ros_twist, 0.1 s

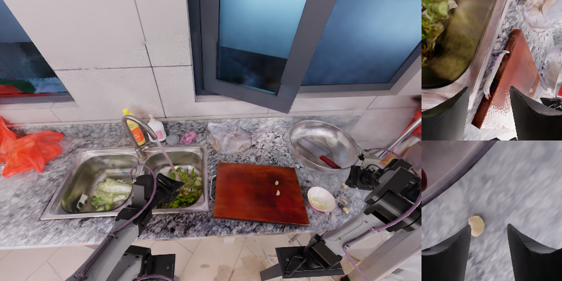R 284 -628 38, 63 -16 -76, -20 -98 4, 43. L 267 190 109, 75 -36 -55, 34 -50 80, 49. Camera -88 65 802, 66 -3 -75, -5 -100 -1

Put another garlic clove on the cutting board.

right_twist: {linear: {x: 0.002, y: 0.008, z: -0.012}, angular: {x: 0.03, y: 0.02, z: -0.01}}
right_gripper: {position: 0.043}
left_twist: {linear: {x: 0.000, y: 0.000, z: 0.000}, angular: {x: 0.00, y: 0.00, z: 0.00}}
left_gripper: {position: 0.050}
